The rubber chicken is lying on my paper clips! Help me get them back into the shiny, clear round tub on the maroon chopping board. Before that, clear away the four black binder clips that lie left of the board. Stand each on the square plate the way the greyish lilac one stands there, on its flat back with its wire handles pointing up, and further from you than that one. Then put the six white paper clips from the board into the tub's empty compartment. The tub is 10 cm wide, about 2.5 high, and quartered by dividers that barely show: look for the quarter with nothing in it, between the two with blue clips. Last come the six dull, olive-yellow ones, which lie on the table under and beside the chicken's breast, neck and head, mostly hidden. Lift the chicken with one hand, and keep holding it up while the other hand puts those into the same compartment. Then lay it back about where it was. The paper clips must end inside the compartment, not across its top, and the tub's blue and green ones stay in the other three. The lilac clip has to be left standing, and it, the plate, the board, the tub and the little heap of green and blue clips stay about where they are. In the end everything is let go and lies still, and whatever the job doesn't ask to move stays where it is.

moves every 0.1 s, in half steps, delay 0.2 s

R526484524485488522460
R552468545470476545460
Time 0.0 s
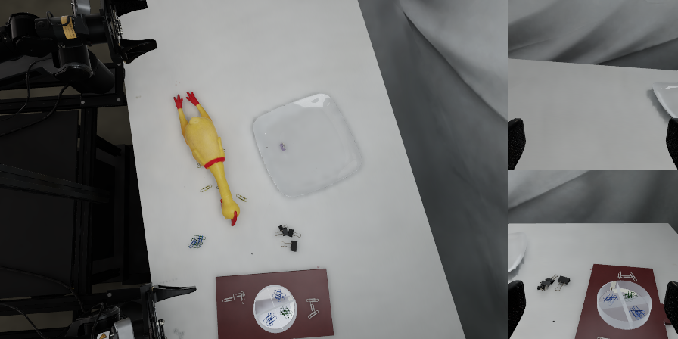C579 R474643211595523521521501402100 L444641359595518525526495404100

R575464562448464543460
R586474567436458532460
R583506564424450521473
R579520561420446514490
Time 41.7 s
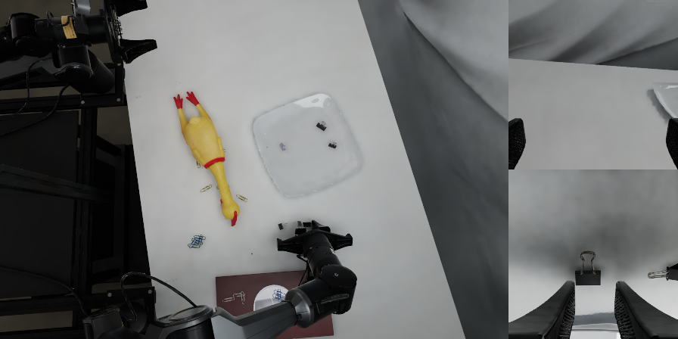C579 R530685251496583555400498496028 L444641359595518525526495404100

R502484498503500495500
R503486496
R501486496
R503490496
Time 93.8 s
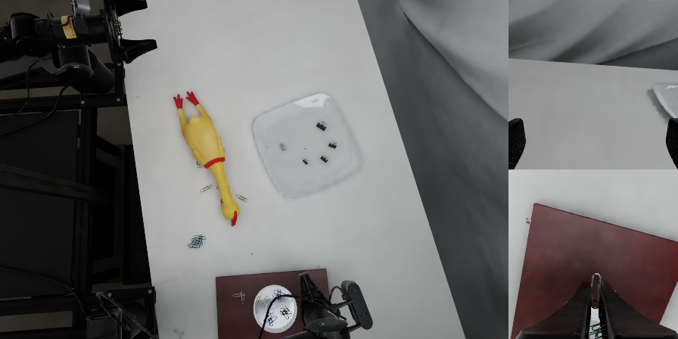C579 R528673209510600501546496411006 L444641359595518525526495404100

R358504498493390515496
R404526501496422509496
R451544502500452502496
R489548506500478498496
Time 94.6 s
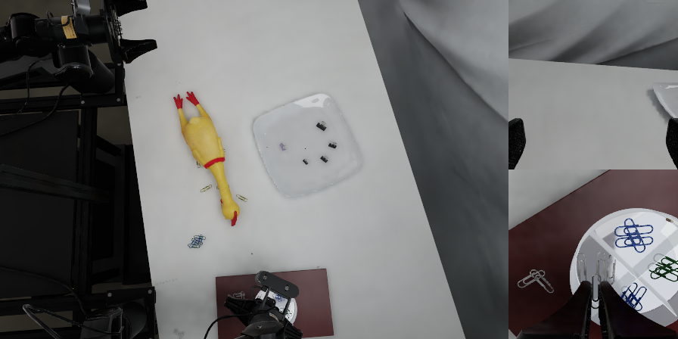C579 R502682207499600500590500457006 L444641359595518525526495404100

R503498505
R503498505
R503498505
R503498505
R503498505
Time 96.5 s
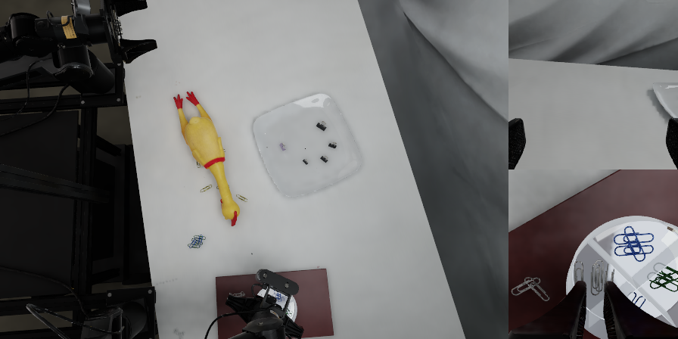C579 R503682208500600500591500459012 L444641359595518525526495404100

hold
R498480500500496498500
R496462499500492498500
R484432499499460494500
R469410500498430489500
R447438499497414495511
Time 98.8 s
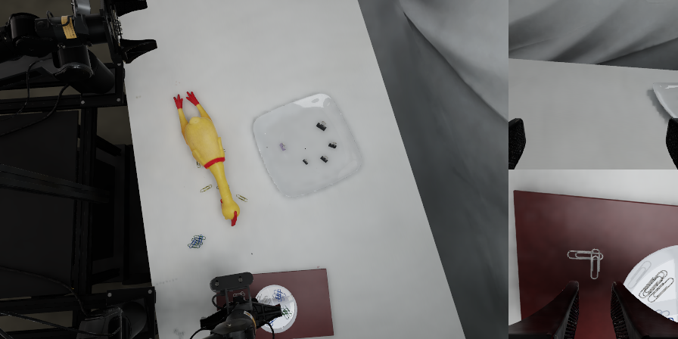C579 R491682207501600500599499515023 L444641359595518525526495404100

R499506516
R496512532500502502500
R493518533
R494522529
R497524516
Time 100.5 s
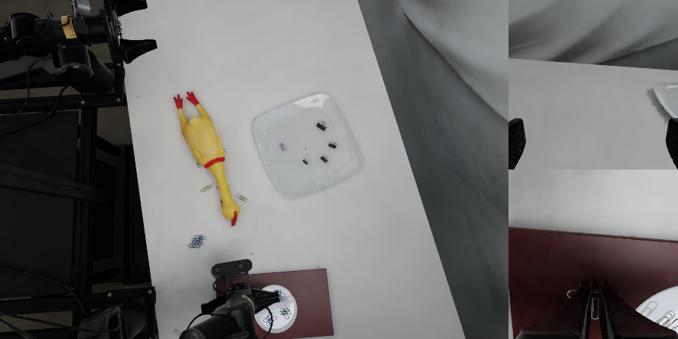C579 R491687213501600500599499514006 L444641359595518525526495404100

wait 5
R500474500501508496496
R500448500504516493496
R524430495504542489496
R543422490506566491496
R566450485505576497496
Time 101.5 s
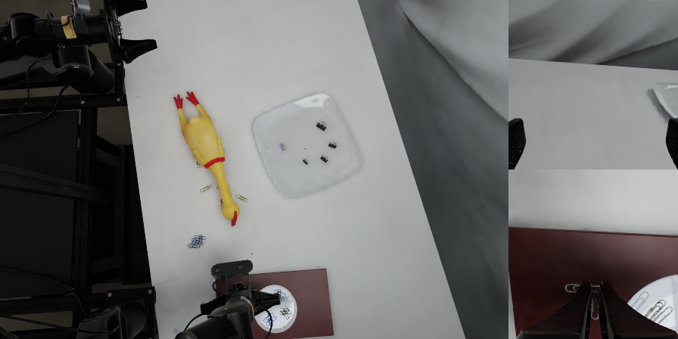C579 R491682213505600500600495508006 L444641359595518525526495404100

R580478480503576505496
R563510482502558511496
R544528484502542513496
R520520490500522508496
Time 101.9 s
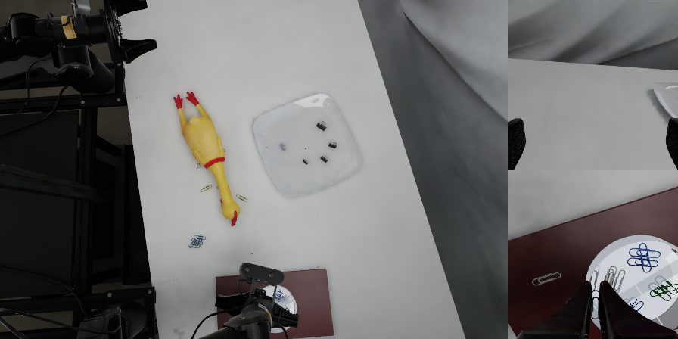C579 R503678211505600500595496469006 L444641359595518525526495404100

R509506494501512504496
R507494497
R507492497
R505492497
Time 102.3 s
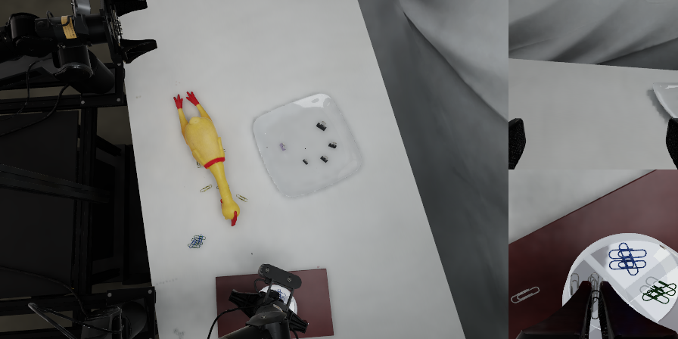C579 R505681210501600500592499462006 L444641359595518525526495404100

R503494496
R502494498
R502496498
hold
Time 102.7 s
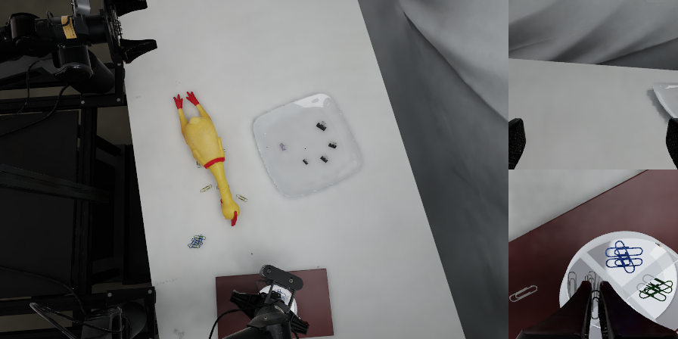C579 R505681210501600500592499460006 L444641359595518525526495404100

hold
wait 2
R500500502500500500514
R500500502500500500508
hold
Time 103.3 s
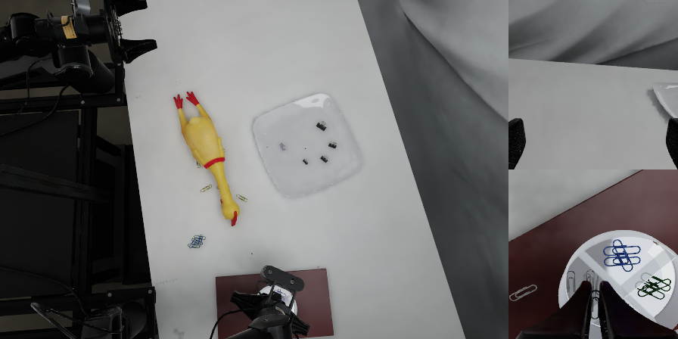C579 R506681210501600500592499460008 L444641359595518525526495404100

hold
hold
hold
hold
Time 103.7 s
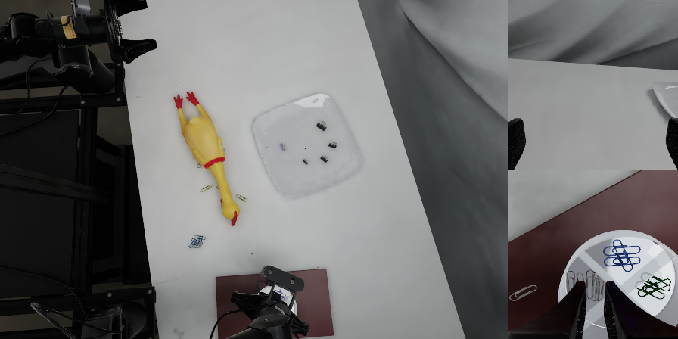C579 R506681210501600500591499459013 L444641359595518525526495404100

R491486502500518498500
R483472503500536498500
R464472505500574500509
R445482509502600502509
R432496511504618503505
R429506510502624502500
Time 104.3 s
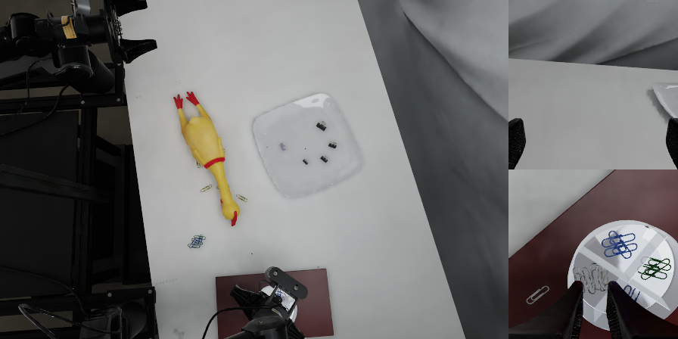C579 R502676210502600500573499431021 L444641359595518525526495404100

R439528508502600500500
R451548508500576498500
R474540505501540496500
R491522504501518496500
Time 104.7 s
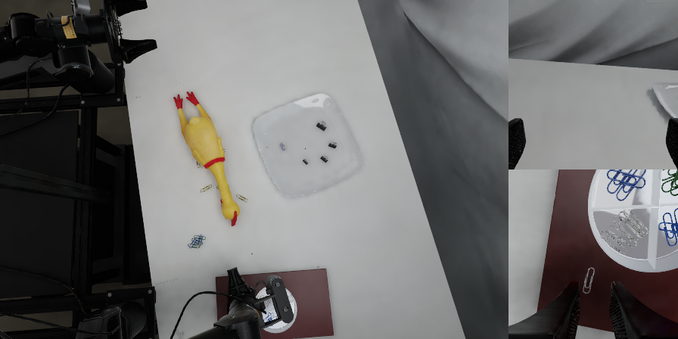C579 R491680212499600500520500402021 L444641359595518525526495404100

R502508502
R502504500
R500504500
R500506502
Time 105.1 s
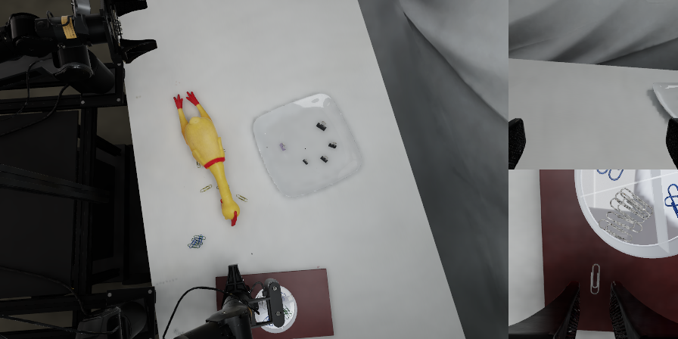C579 R490682212500600500512500401021 L444641359595518525526495404100

R498504500
R498504500
hold
hold
hold
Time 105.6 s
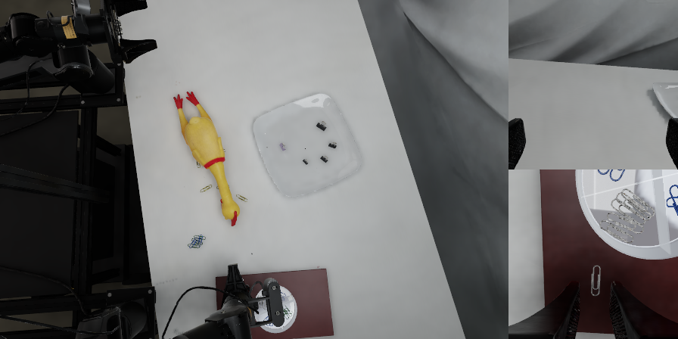C579 R490682212501600500513500401021 L444641359595518525526495404100

R498516500500502500500
R496530499498504500500
R496534499
R500530500
R502516498
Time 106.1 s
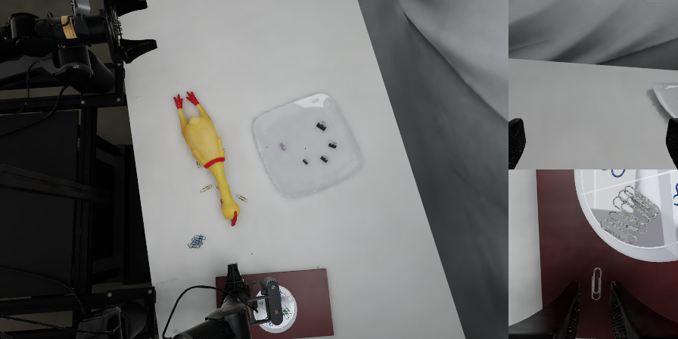C579 R489686212500600500511500401021 L444641359595518525526495404100

R502506498
hold
hold
hold
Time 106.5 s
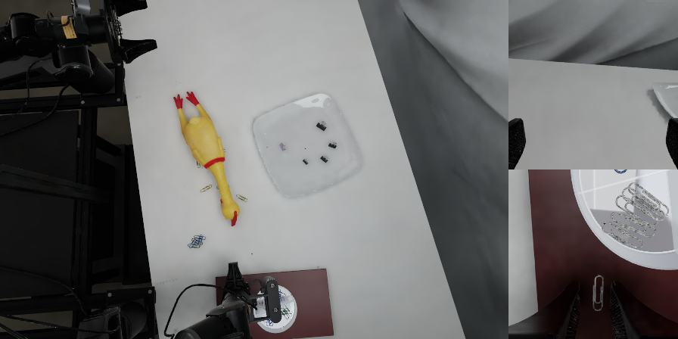C579 R489688213501600500511500401021 L444641359595518525526495404100

hold
R500500498500500500479
R500500498500500500479
R500500498500500500492
hold
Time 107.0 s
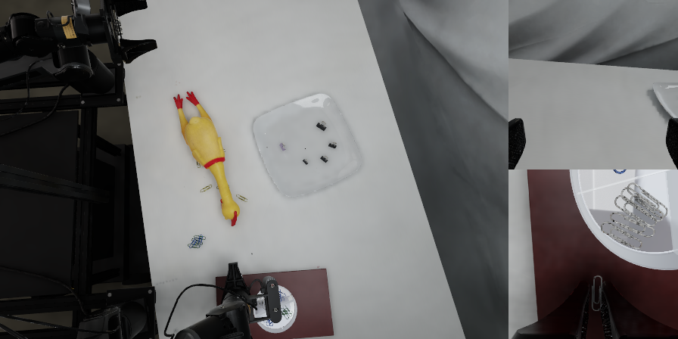C579 R489688212501600500511500401006 L444641359595518525526495404100

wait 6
R502476500500480498496 L515490468499520524500
R504452499501460496496 L527480436501540547500
R515440497497426493496 L539474410505556564500
R526438495498402491496 L543478401508562569500
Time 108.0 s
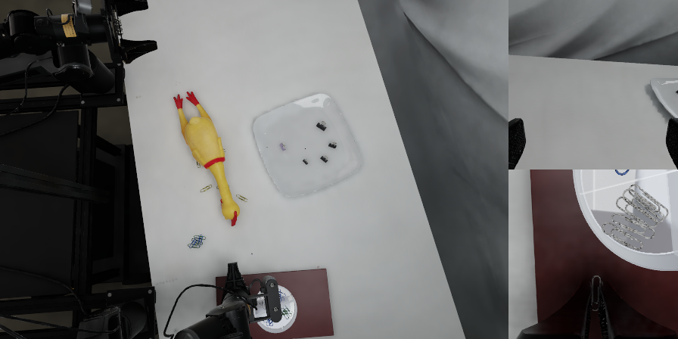C579 R489686212502600500519500402006 L445639356594528517519497402100

R545456489496388497496 L541490400515560568500
R559472483494384501496 L538498402519558565500
R557496483495398505496 L539510400528560565500
R546514485496412509496 L541518400534562564500
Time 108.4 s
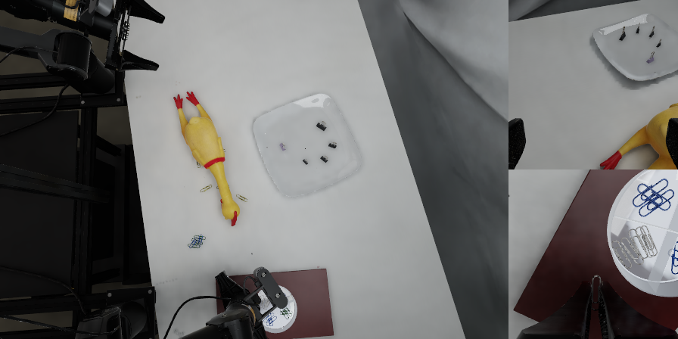C579 R496679211505600500570497428006 L453635339578561489483503401100

R527512489498446508496 L538530402537564561500
R513504495499472504496 L534540403537564557500
R504496499500492502496 L529554406540564555500
R502494500 L527566406540566553500
